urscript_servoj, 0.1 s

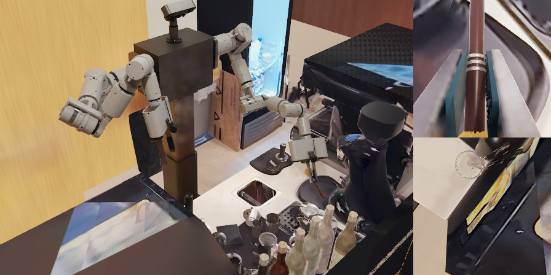R joints 0 53 54 -92 71 132 1, 457 -398 418, 31 0 -95, 61 -77 20, 94. L joints 43 101 -76 -60 -13 64 15, 659 223 79, 60 -36 -71, -53 -85 -2, 11. Torso joints 340. Base. Camera 1407 -1082 1282, -61 55 -56, 67 74 0
servoj([-0.0084, 0.9312, 0.9495, -1.5980, 1.2448, 2.3013, 0.0137]) # right
rq_move(0) # right
servoj([0.7465, 1.7629, -1.3320, -1.0435, -0.2250, 1.1241, 0.2614]) # left
rq_move(226) # left
set_torso([0.340])
set_base([0.000, 0.000, 0.0000])

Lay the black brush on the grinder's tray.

servoj([0.7530, 1.7641, -1.4101, -1.0271, -0.1906, 1.1479, 0.2962]) # left
rq_move(255) # left
set_base([0.000, 0.000, 0.0006])
